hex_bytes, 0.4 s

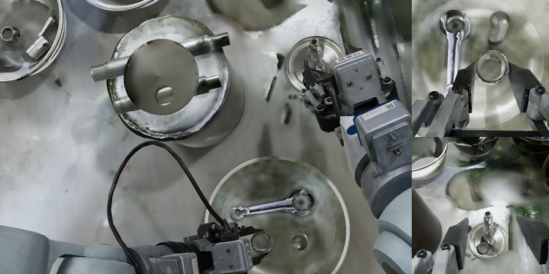R 17 673 164, -27 65 71, 93 0 36, 54. L -87 822 -87, 57 82 11, 19 0 -98, 33. Camera 880, -20 97 9, 98 21 0

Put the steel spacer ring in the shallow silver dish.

8008008008008008007437728238CD800800800FFF
